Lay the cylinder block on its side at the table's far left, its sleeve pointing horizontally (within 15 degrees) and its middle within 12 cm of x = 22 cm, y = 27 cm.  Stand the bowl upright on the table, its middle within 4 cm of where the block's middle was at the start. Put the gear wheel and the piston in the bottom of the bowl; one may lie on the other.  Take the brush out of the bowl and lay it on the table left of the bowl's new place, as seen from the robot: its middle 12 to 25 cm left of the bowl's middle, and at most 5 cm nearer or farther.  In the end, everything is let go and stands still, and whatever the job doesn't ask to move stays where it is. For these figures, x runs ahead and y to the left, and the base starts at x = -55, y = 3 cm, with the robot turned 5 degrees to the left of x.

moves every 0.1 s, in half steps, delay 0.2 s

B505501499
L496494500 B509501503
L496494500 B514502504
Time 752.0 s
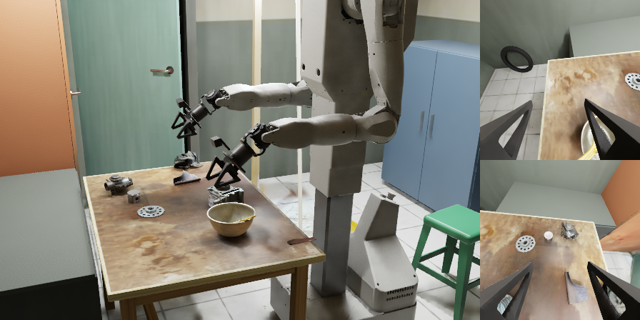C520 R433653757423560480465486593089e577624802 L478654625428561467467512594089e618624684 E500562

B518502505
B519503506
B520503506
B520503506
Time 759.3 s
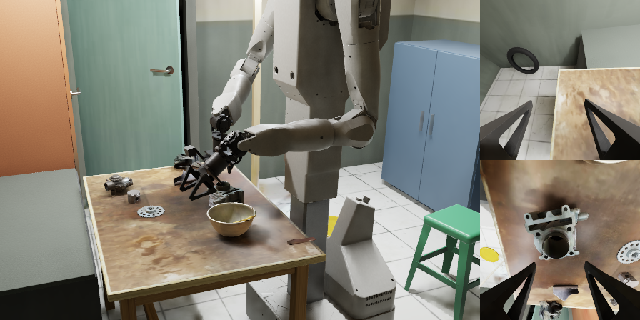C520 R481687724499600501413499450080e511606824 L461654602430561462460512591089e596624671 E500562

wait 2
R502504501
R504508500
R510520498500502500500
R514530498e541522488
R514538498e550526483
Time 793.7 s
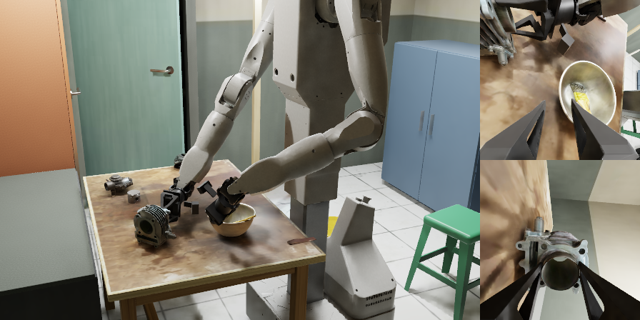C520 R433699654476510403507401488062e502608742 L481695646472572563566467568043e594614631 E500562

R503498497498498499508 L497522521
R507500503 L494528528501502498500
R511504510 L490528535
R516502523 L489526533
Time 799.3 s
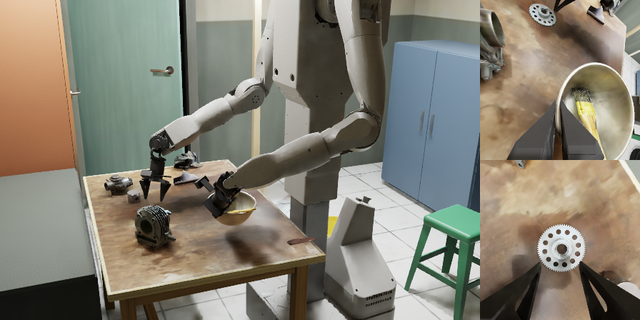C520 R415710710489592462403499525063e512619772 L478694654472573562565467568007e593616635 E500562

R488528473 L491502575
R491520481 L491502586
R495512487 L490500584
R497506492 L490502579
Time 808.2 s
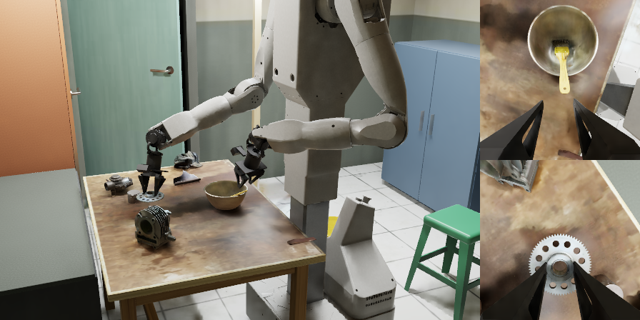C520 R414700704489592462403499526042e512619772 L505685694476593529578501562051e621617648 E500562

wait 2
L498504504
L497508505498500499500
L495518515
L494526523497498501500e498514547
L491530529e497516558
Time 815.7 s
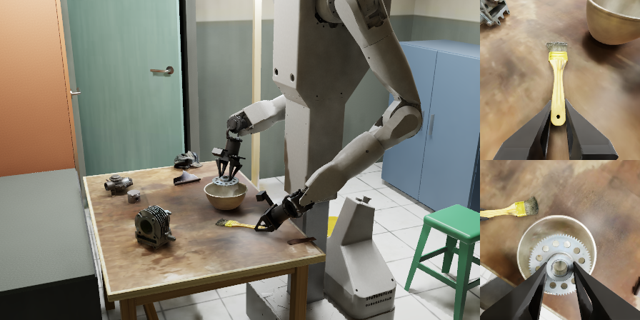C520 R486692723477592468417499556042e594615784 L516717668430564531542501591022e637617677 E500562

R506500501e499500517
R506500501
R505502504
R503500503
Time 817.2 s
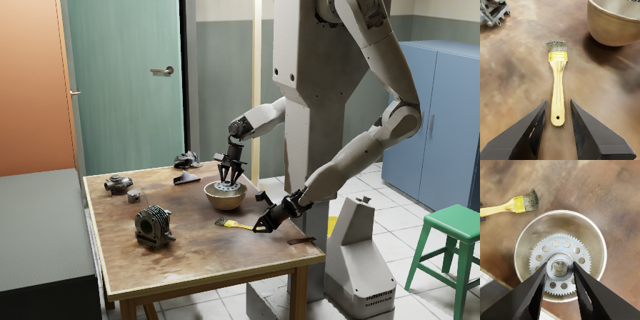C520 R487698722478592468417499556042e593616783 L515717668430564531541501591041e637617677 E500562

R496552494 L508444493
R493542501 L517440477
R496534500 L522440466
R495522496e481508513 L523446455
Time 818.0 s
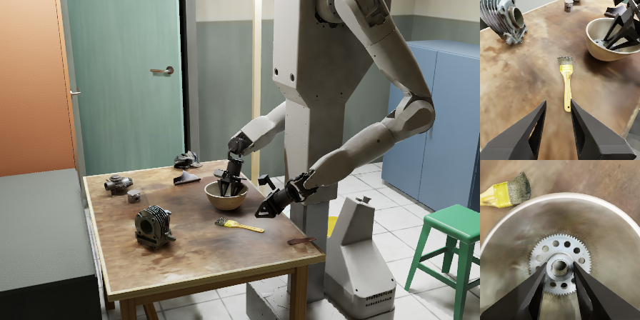C520 R487713720478592467417500556042e587619784 L518696658429563531541501591041e647611672 E500562

R495500497 L522462457
Re490502517 L518474471
Re489502519 L515480478
R498500504 L514480480
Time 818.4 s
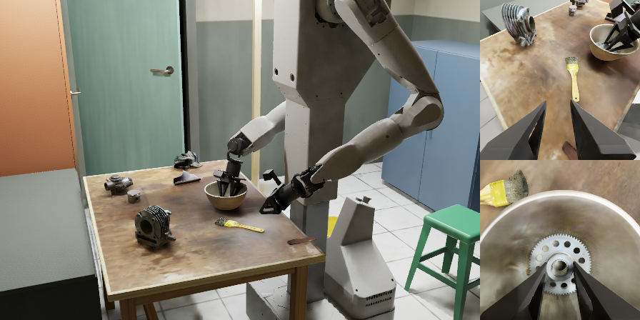C520 R486712720477592467418500557042e586619785 L521689649429564530540502591041e652608668 E500562

L514480480
L512484479
L508490488
L508492493
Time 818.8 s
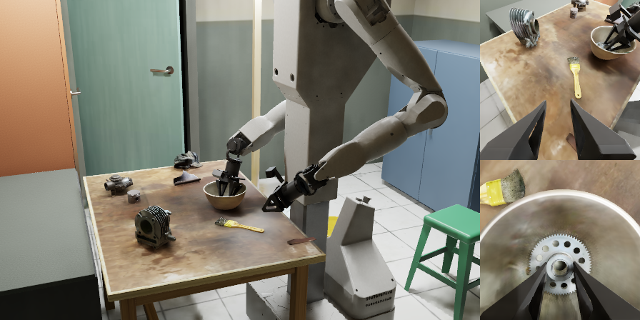C520 R485713721477592468417499556042e585619787 L523685645429564530541502591041e653607666 E500562

Re493502515 L507490490
Re492502516 L509490486
L509490486
R497500503 L508490488
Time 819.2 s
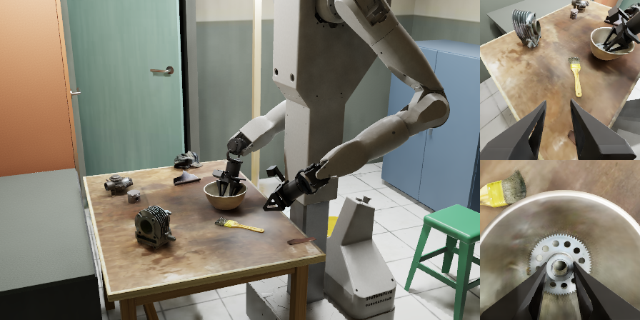C520 R486713719477592468417500556042e585619787 L523683644429564530541501591041e654606665 E500562

L507494494
L506498496
L504498500
L503498499
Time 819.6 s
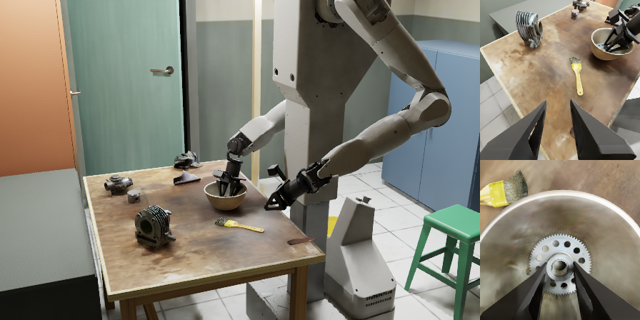C520 R486712720477592468417500556042e584619788 L524682642429564530541502591041e655605664 E500562

L503498499
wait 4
R502500501500500500514
R502500501500500500514
R500500500500500500512
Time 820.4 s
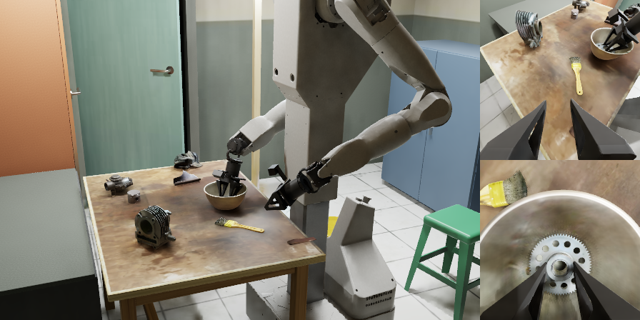C520 R486712720477592468418500557042e584619788 L524682642429564531541501591041e655605664 E500562

R502502501
R503504503
R503504503
R504502502
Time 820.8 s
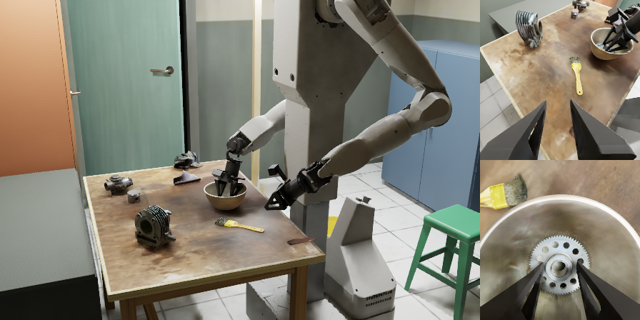C520 R485712720477592467418499557054e584619789 L524682642429564531541501591041e655605664 E500562

R502494501
R502486501
R500464500
R500446500
R499436502500502500500
R490434507
R476446509500504500514
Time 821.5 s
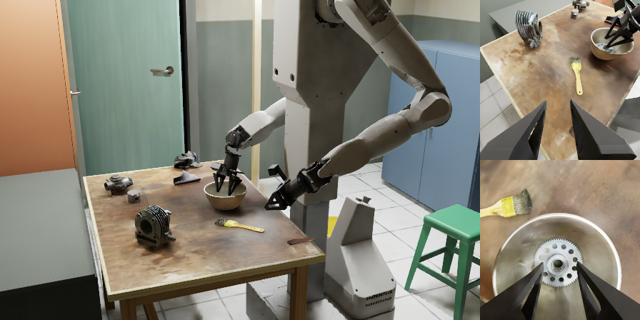C520 R484702719476591467418499557054e585619790 L524682642429564531541501591041e655605664 E500562

R462458511499508502514
R448480511498510504508
R436492510497512503500
R429496507497512503500
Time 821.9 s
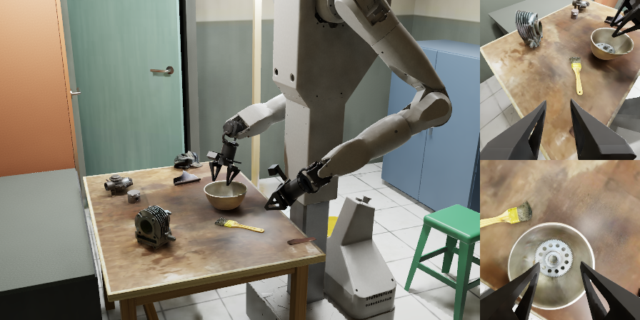C520 R478694722474591468420498561067e583619791 L524682642429564531541501591041e655605664 E500562

R429500505497512503500
R429502505496512505500e467512458
R430502507498512504500e467512458
R432502504497512503500
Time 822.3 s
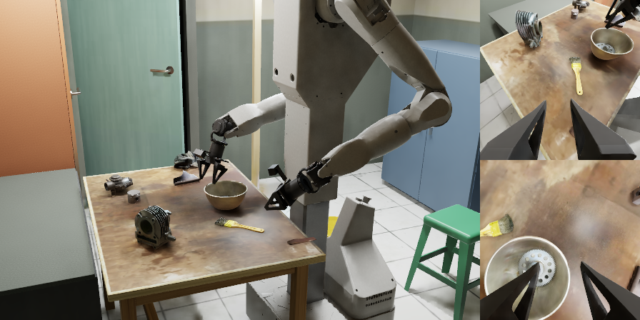C520 R464694725470590468426499567067e577622786 L524682642429564531541501591041e655605664 E500562

R431500501496512505500
R429500505496512505500
R430502507497512503500
R429502507497512503500
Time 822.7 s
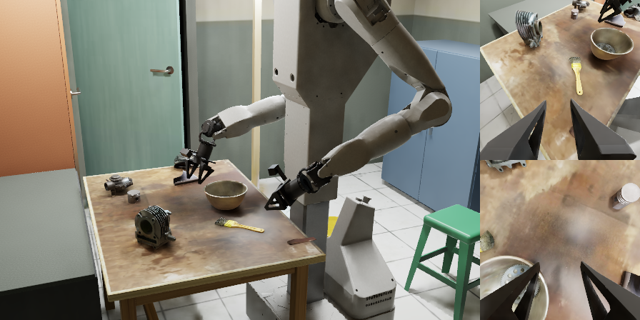C520 R450695727465589470432498573067e569624780 L524682642429564531541501591041e655605664 E500562

R427500506497512505500
R428498504497512505500e448506483
R430500503497512503500e447504486
R430502507497512503500
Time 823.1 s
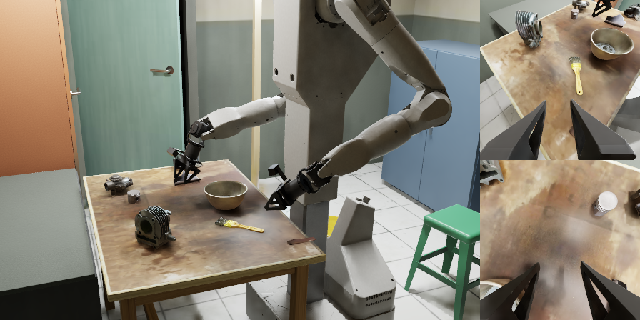C520 R436695730460587472440498580067e560625775 L524682642429564531541501591041e655605664 E500562

R427500515498512504500
R425500514498512504500
R429500505496512505500
R428500504496512505500
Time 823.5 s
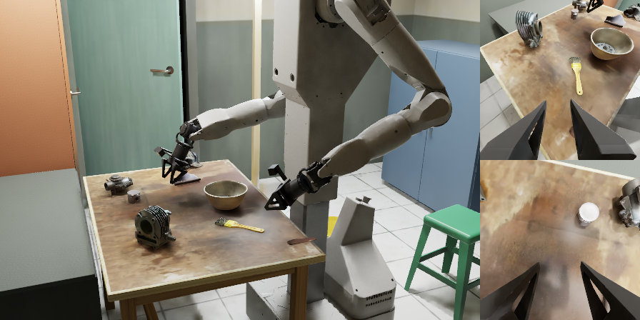C520 R423696733456586474446498584067e550625771 L524682642429564531541501591041e655605664 E500562

R429500505497512503500e441496490
R456498499499506502500e461498504
R463502498498502504500
R456508508498506504500
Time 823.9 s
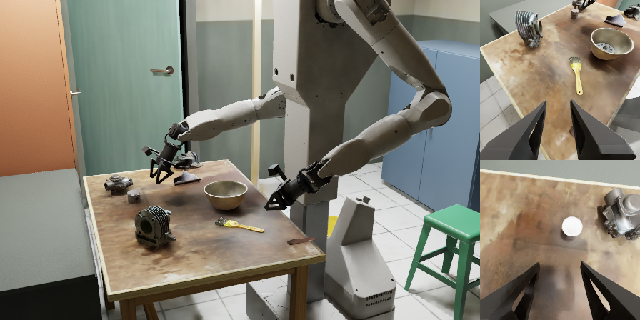C520 R411697732453584475453500588067e540625767 L524682642429564531541501591041e655605664 E500562

R465516510500508500500
R471512502
R472504494e472496503
R477506494499502502500e475496506
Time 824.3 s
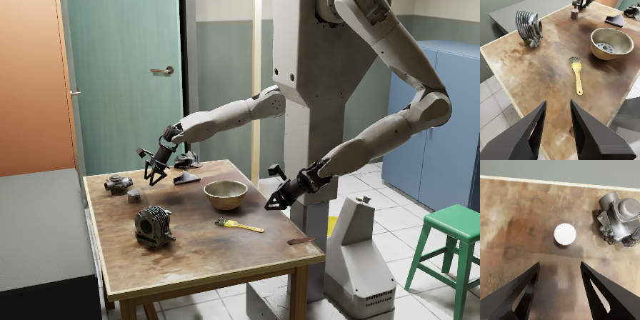C520 R405699735451584477456499590067e534624766 L524682642429564531541501591041e655605664 E500562

R480508504
R489508506
R492508503
R491508500
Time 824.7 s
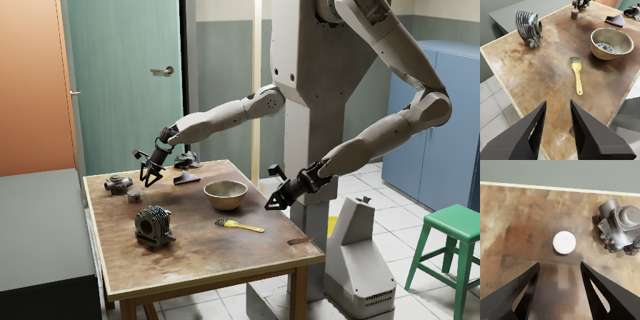C520 R401701734451584476456500590067e530624766 L524682642429564531541501591041e655605664 E500562

R490512498
R489510499
R491504500
R495500502e496500509
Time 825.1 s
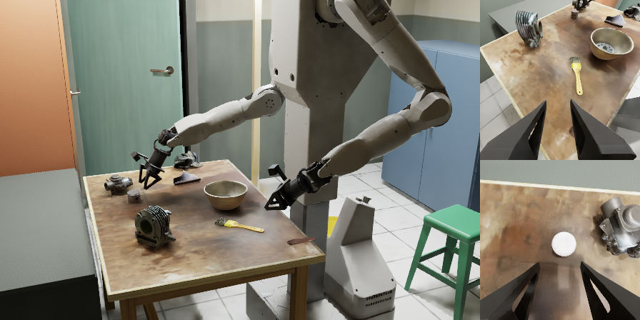C520 R400703733451584476456500590067e528623766 L524682642429564531541501591041e655605664 E500562

Re499500511
R499500506
hold
hold
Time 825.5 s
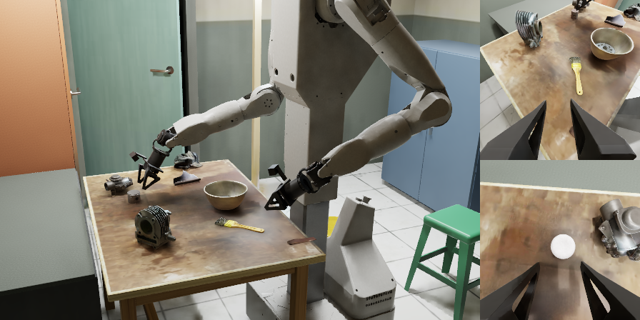C520 R399703733450583476457500590067e527623767 L524682642429564531541501591041e655605664 E500562

hold
R496504498
R490506498499502502500
R482514496
R471516491
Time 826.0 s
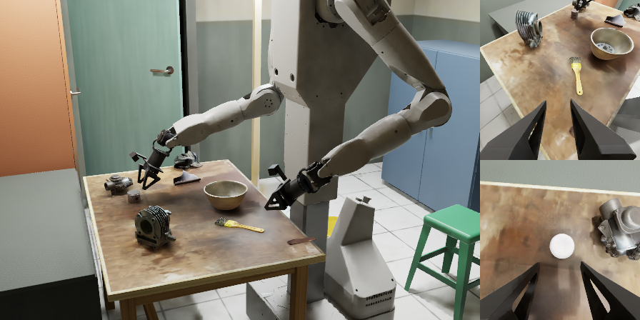C520 R399704734450584477457499590067e526623766 L524682642429564531541501591041e655605664 E500562

R466518488
R466520488
R470520493
R476522495
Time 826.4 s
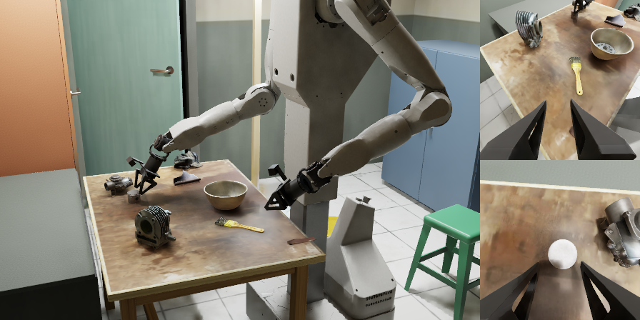C520 R394709731450583477457499590067e520621764 L524682642429564531541501591041e655605664 E500562

R480518495e466488502
R485514495e470490504
R488506503502500501460
R491500505502500501460
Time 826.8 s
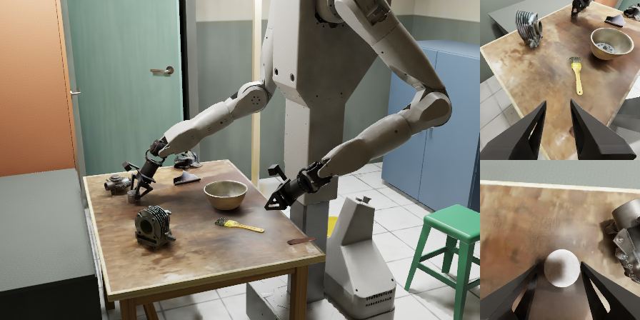C520 R391713730450583476457500590067e514619763 L524682642429564531541501591041e655605664 E500562

R496498500500500500460
R497498501500500500460
R498498499499500502460
R497498501499500502460
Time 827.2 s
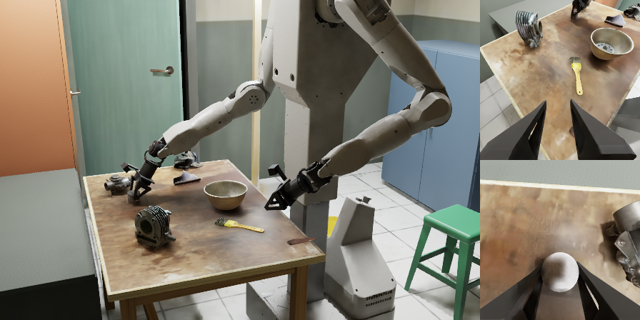C520 R390714730450583477458499591051e512618763 L524682642429564531541501591041e655605664 E500562

R500492500
R502484501
R504464502
R508450502
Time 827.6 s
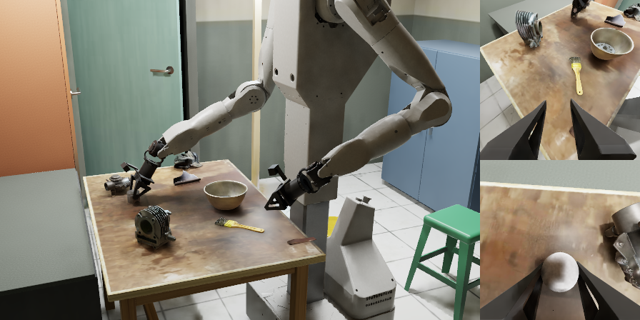C520 R389711730449583477458499591050e514619764 L524682642429564531541501591041e655605664 E500562

R523446502500498500490
R533444500
R548456496500494500490
R558468494498490499490e559518539
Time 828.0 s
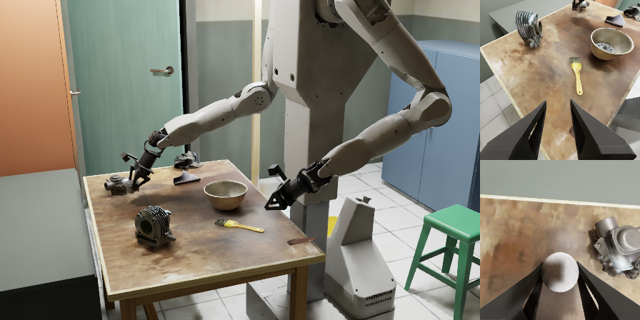C520 R391700732448583478458498591050e521621767 L524682642429564531541501591041e655605664 E500562

R572482492499488497490e562516542
R579492492501488498490
R573494503502490501490
R575492500500490500490
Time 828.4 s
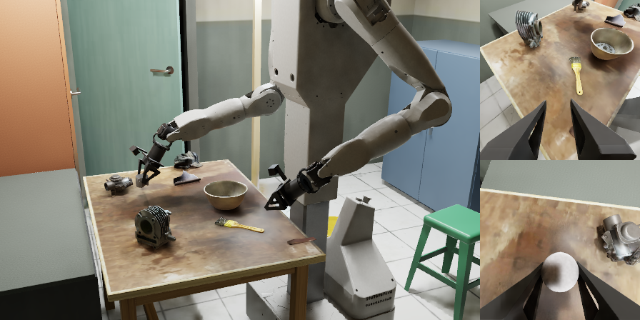C520 R404694728451582472450499587050e532624773 L524682642429564531541501591041e655605664 E500562

R576490493501490498490
R577490491501488498490
R575490491500488500490
R572490496500490500490
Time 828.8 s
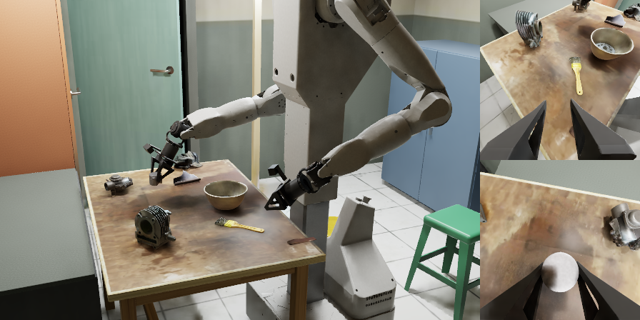C520 R418692726453583469444499583050e544626779 L524682642429564531541501591041e655605664 E500562

R577492496501490498490
R575490495501488498490
R576488493500488500490
R573488494500488500490
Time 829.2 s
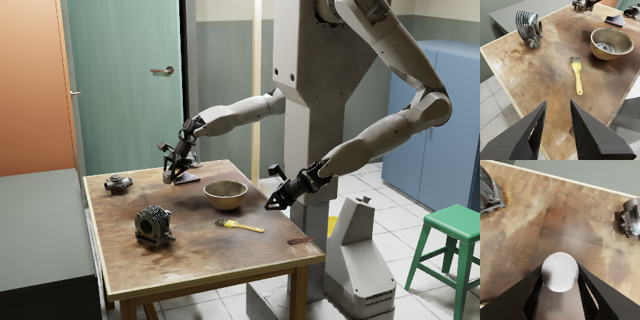C520 R432690725455583466438499578050e555625785 L524682642429564531541501591041e655605664 E500562

R575490495500488500490
R576492493501488498490
R576494493501490498490
R576496493500490500490
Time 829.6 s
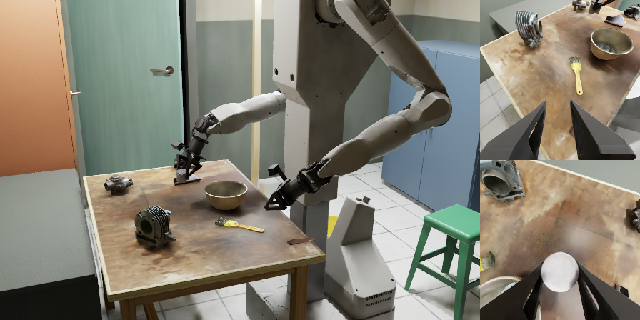C520 R446687723458583462432499573050e564624792 L524682642429564531541501591041e655605664 E500562

R576498493498488499490
R578502494500488500490
R573502494500488500490e552484515
R574502492500488500490e551482513
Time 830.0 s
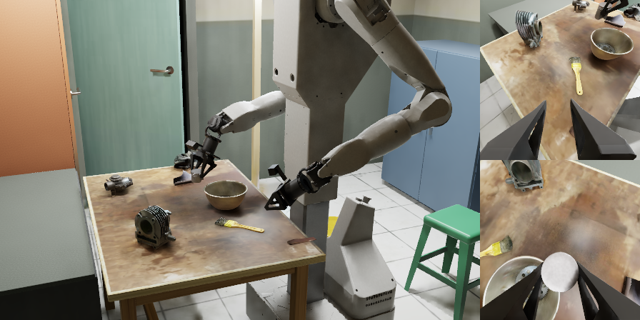C520 R461687721462583459426499568050e574621797 L524682642429564531541501591041e655605664 E500562

R547500493498494499490
R544500492498494499490
R544500492498494499490
R541496493499494502490
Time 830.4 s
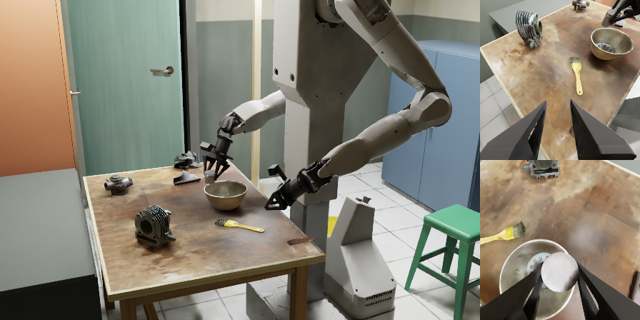C520 R472688721465584458422499563050e581618800 L524682642429564531541501591041e655605664 E500562

R529498496
R525502498501496498490
R521500497
R521500499499496502490e520494494
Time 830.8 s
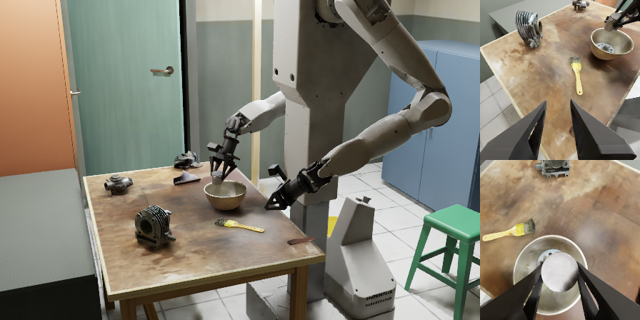C520 R479688719467583456420500560050e585617802 L524682642429564531541501591041e655605664 E500562

R519500498e522494490
R521502497
R520502496499498497490
R516500494
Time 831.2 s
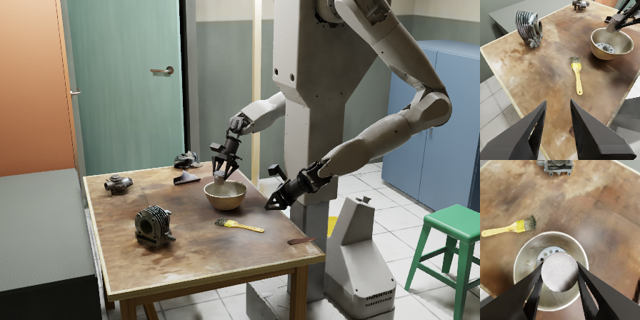C520 R481689720466583456419498559050e587616802 L524682642429564531541501591041e655605664 E500562

R516500494
R511500496
R508500497
R503498497
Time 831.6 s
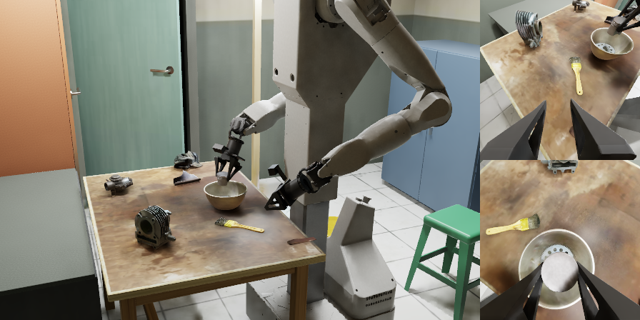C520 R484689719467584456419499558050e588615802 L524682642429564531541501591041e655605664 E500562

R502498496
R502498496
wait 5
R501506498
R503512499
R505528498
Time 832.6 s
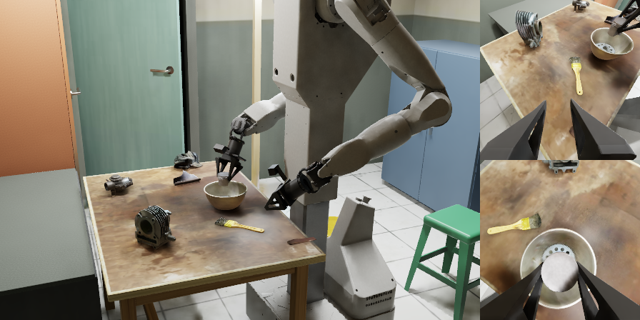C520 R484689719467583455418499558050e589615802 L524682642429564531541501591041e655605664 E500562

R504540500
R502550501
R500552500
R495542497
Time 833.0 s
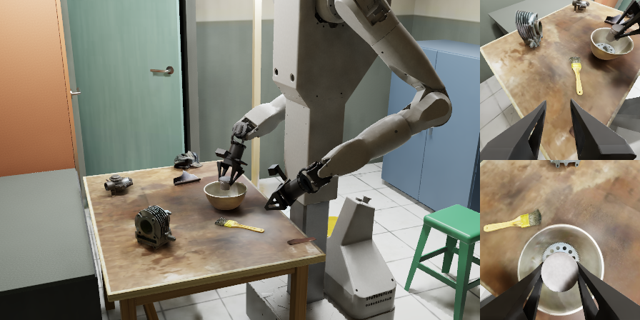C520 R486696719468584455418499558050e589615801 L524682642429564531541501591041e655605664 E500562

R494534499
R494524499
R494520499
R494510499499500502514
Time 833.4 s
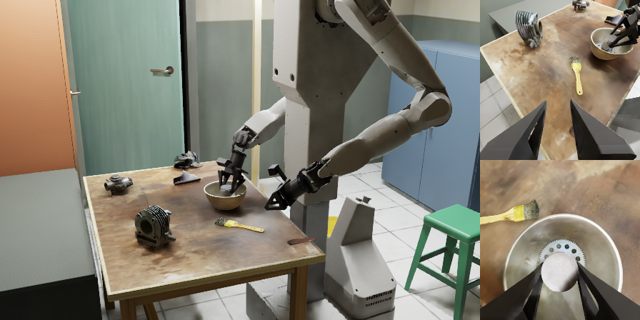C520 R486704719468584455418499557050e587616799 L524682642429564531541501591041e655605664 E500562

R494502499499500502513
R493498501500500500512
R495500502
R495500502
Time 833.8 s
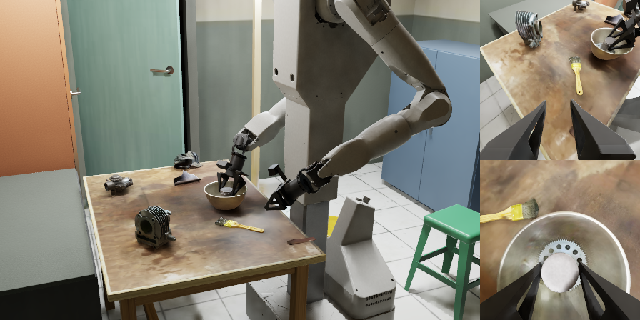C520 R486705719468583455418499557061e587617798 L524682642429564531541501591041e655605664 E500562

R497500503
hold
R499492502
R499482502
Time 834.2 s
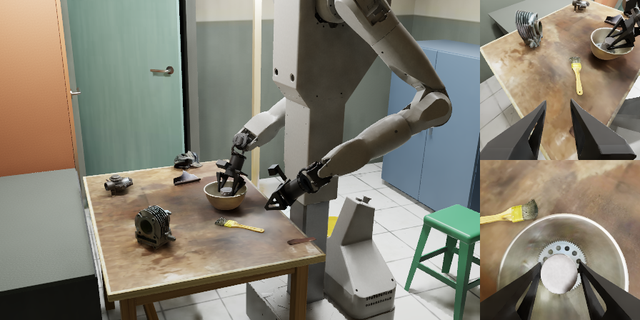C520 R486705718468583455418499557062e587617798 L524682642429564531541501591041e655605664 E500562

R500462504
R501446507
R501436516
R501432522
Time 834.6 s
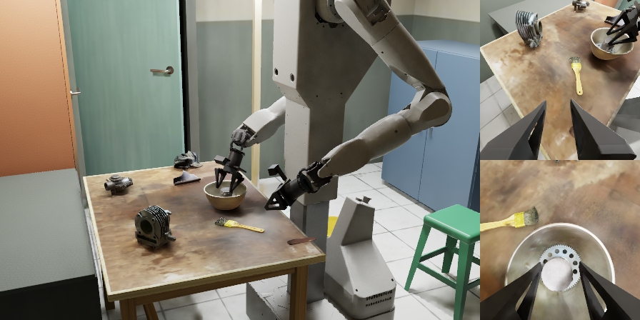C520 R484697717466582454418499558062e587616800 L524682642429564531541501591041e655605664 E500562

R493438534
R486446540
R485454542
R487458538
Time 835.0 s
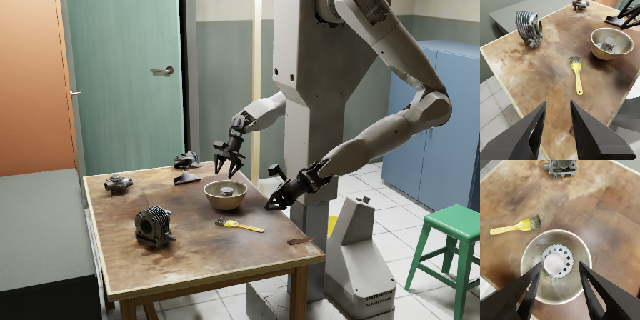C520 R482684722467582454418499558062e589614805 L524682642429564531541501591041e655605664 E500562

R490466531e505494513
R491472524e506496505
R498488514
R505498503
